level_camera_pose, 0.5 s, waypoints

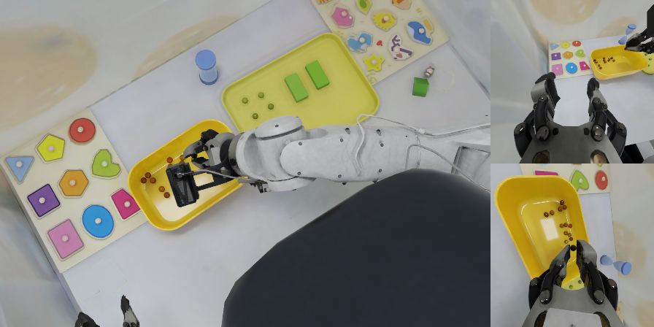R -95 922 191, -65 75 13, -29 -40 87, 11. L -227 839 -84, -36 34 87, 92 0 39, 54. Camera 1025, 0 98 19, 100 0 0
R476730298435575513471460587011 L443710229464534587592500539054

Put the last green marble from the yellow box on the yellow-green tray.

R491732303443582509464465587000 L443710229464534587592500539055
